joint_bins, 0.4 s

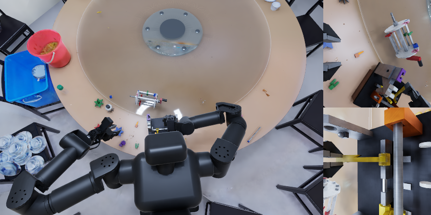R joints -64 -41 103 -130 70 10 85, 329 -55 130, 52 0 -85, 0 100 0, 8. L joints -59 117 -83 -149 63 28 -15, 254 289 219, 36 -44 -82, -77 -64 0, 37. Camera 10 4 1258, 33 -1 -94, -9 -100 -2

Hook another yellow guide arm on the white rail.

138 129 141 119 179 142 144 9 128 128 128 128 128 128 128 91
